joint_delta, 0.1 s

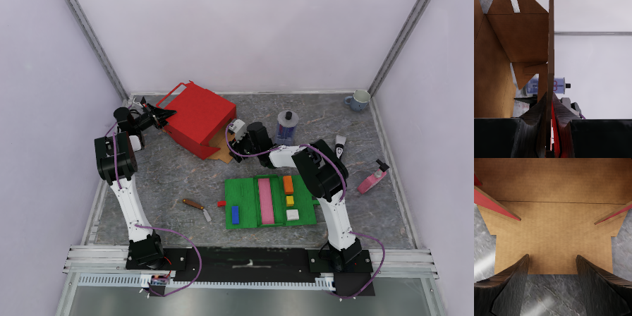R joints 34 127 73 22 -17 -10, 434 50 22, 51 71 -49, 81 -58 0, 55. L joints 17 138 82 55 66 -89, 543 296 125, 66 -75 -1, 0 -2 100, 3. Camera -153 -5 970, 50 4 -87, 2 -100 -4

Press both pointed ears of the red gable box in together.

R505522513517500508500 L499499500495499501497
